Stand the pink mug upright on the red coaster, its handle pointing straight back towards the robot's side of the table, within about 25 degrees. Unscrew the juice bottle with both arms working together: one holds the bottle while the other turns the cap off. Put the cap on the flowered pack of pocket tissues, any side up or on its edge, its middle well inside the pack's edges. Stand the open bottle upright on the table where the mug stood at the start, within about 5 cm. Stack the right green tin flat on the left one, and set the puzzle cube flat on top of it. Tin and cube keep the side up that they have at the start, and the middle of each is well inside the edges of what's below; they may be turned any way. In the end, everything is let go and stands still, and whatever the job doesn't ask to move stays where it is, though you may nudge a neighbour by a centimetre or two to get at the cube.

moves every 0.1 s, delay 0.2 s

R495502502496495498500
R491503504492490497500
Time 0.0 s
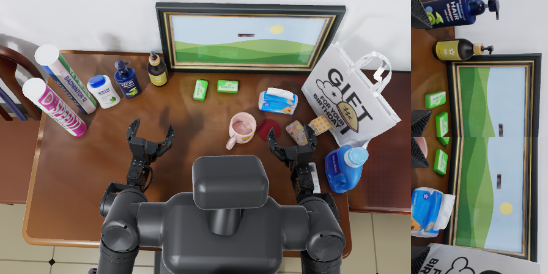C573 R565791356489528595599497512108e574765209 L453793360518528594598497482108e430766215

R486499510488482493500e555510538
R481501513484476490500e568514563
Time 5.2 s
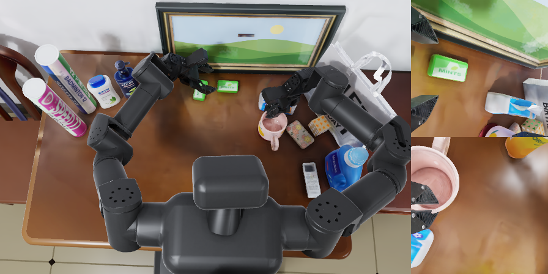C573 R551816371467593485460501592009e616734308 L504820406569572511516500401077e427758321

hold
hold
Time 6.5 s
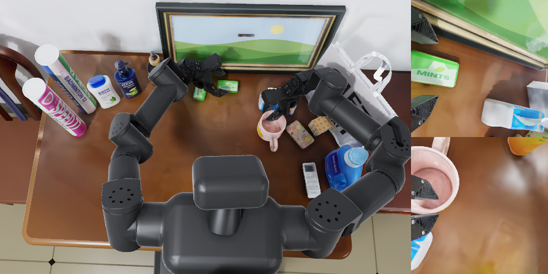C573 R551820372467593486460500592026e616735308 L517832408569572512517500401077e443759324

R503480500499506500500 L503504500500500501460
R507469502500516500500 L501502500500500500463
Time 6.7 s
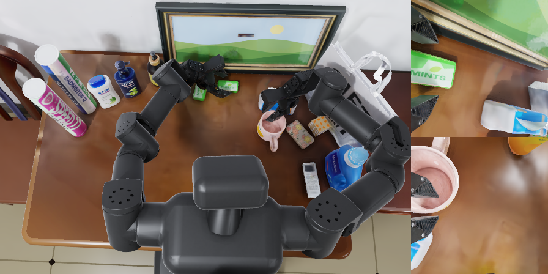C573 R551819371467593486461500592029e616735308 L519835409569572512517500401073e447758325

R511465502501524501500 L501501499500500500482
R519476498502534502500 L500489499499500500482e487496502
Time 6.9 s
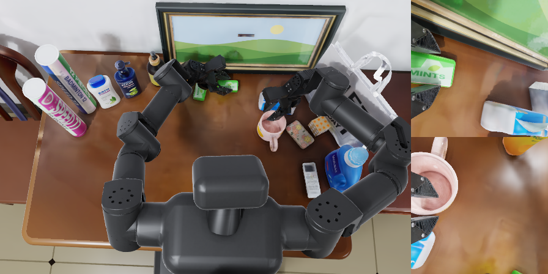C573 R551815371466593488468501595030e618733306 L520835409568572512517501401050e448758325

R525488496502542502500 L499477499500500500482e478495502
R528497491500542502500 L481473499501500501490
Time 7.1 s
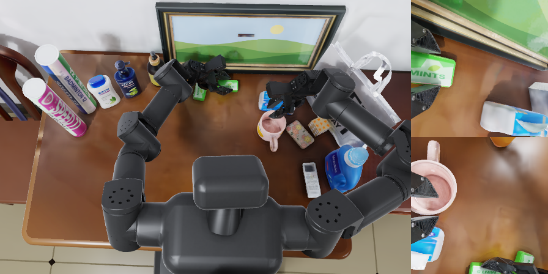C573 R554808372463593496488499599030e622730302 L520835409569572512517500401050e447758326

R526497492500539502500 L469476494501499500490
R524498494500536502500e508509479 L448490491500496500490
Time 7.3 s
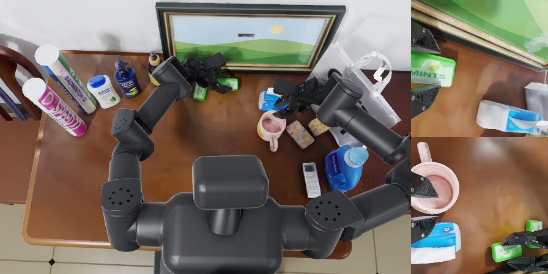C573 R559806372462592510520498598030e626728295 L519830409568572512517500402050e441757326

R523498494501534502500e505513481 L439498488500496500490
R522500494501534502500 L447504490499497500490
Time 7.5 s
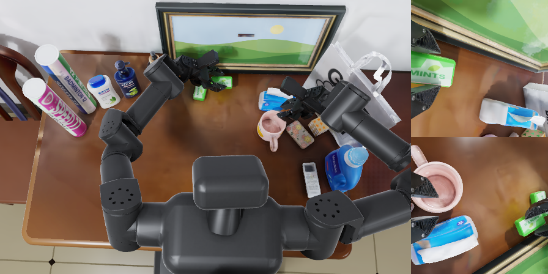C573 R564805371465591521547498588030e629728291 L511825408568572513519501402050e432757324

R523501495500535501500 L462504492499498500490
R525501497500537501507 L485502495
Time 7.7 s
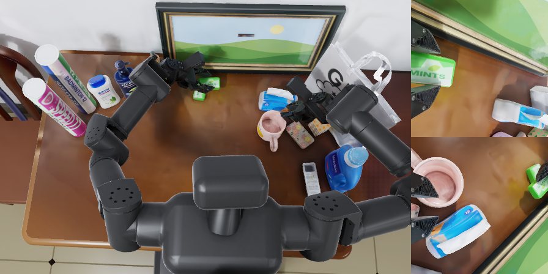C573 R568804370469590530567498574030e629731287 L498825406567572515522501402050e423758320

R526502497501540502507 L495501497
R530504497501544501511 L502500498
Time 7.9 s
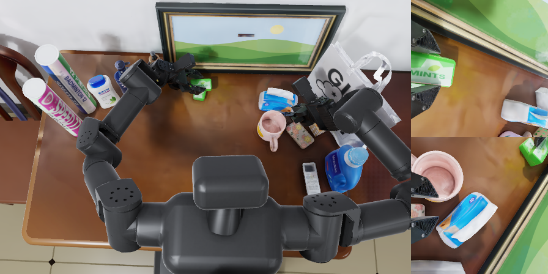C573 R572804370476590538582498557030e630732284 L492826405567573516523500403050e419758318

R531507494500543500508
R526509494500543500514
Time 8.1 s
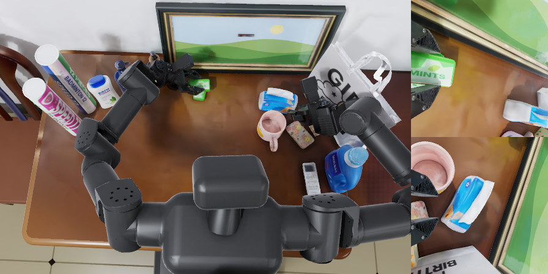C573 R577803371488588545596499529036e631732281 L491826405567573516523500403050e418758317

R526508495501545500511
R521509495502544501516
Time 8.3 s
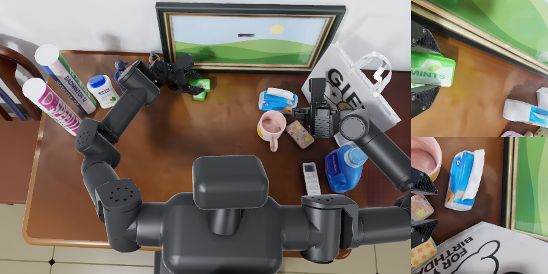C573 R584803371503588548600498497042e631733278 L491826405567572516523500403050e418758317

R520509496502542500511e479543505
R517508498501540500515e488512523
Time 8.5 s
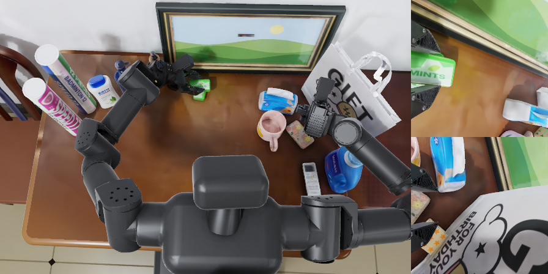C573 R591804370520587546593498464050e630738278 L491826405567572516523500403050e418758317

R516508499502538501510
R521501502502532498511
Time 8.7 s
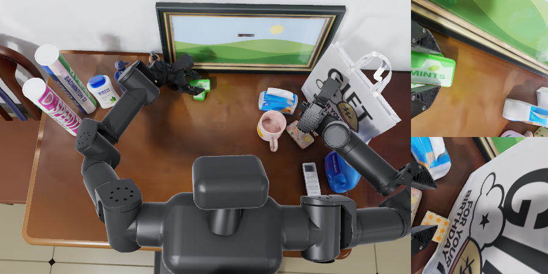C573 R594805369532586539578499438058e627744280 L491826405567572516523500403050e418758317

R526499501502531497506e494447552
R526497501502524496500e495460537
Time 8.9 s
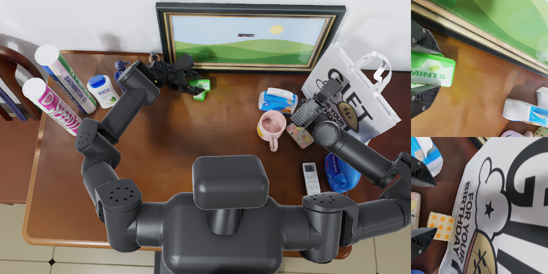C573 R595807369537587533566500425065e626740287 L491826405567572516523500403050e418758317

R522495502502515496500e496473522
R512495503501504497500
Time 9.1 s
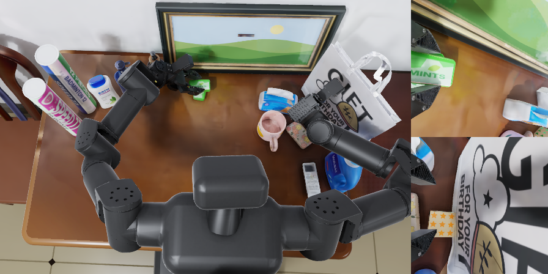C573 R597808369541587527554500416069e626734293 L491826405567572516523500403050e418758317

R502498502
hold
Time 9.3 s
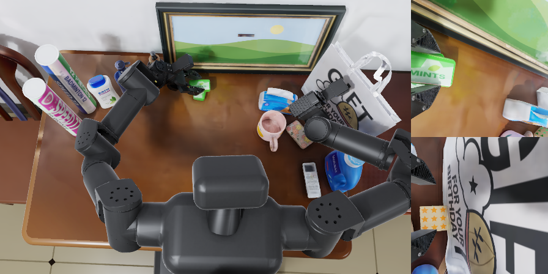C573 R601807369546586524546500411069e625729297 L491826405567572516523500403050e418758317

hold
hold
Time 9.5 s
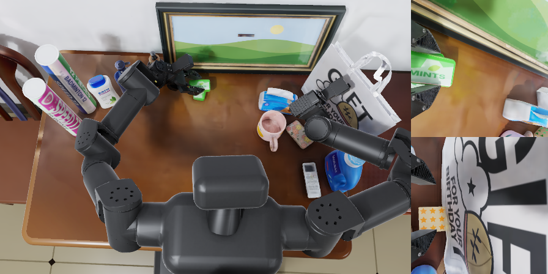C573 R601806370546585524547500412069e625729298 L491826405567572516523500403050e418758317

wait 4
R503512498 L500505500
R506522496 L499511499
R510537492 L500512499
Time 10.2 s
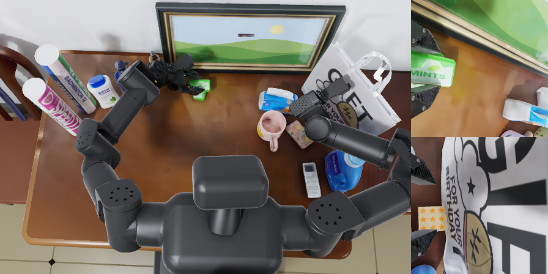C573 R601807370546585525547500412069e625729297 L491826405567572516523500403050e418758317

R511545492 L500510499
R509539492 L501505500501500500520
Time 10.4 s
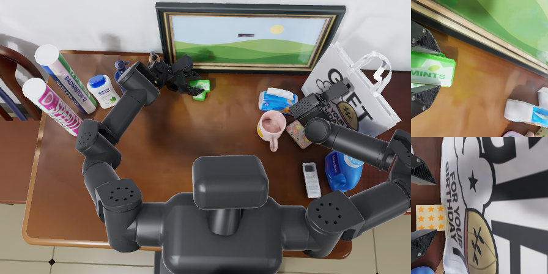C573 R603812369546585525547501412069e625730297 L491828405567572516523500403050e419758317

R506529494 L500503499500500500520
R504522498 L500502499500500500517
